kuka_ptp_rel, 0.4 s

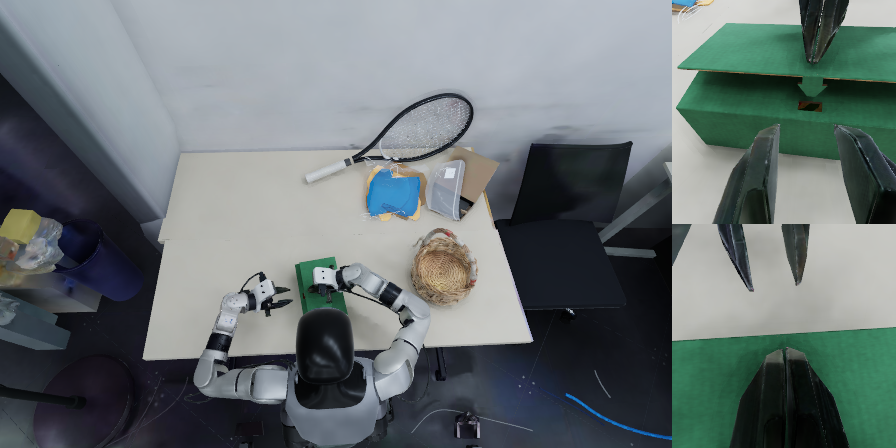R joints -70 -42 51 1 45 30 45, 278 52 103, -3 84 -55, 100 4 1, 0. L joints -20 64 -6 -7 -40 14 -61, 268 120 100, 27 -87 -41, -96 -29 -1, 29. Camera -118 -13 1174, 50 -2 -86, -5 -100 -1

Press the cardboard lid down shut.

R: PTP_REL {A1 1.87, A2 2.07, A3 1.56, A4 2.98, A5 -2.39, A6 -3.39, A7 -0.12}
L: PTP_REL {A1 -0.40, A2 -0.04, A3 -0.14, A4 0.45, A5 -0.03, A6 -0.02, A7 -0.55}
L: GRIP(30.2)
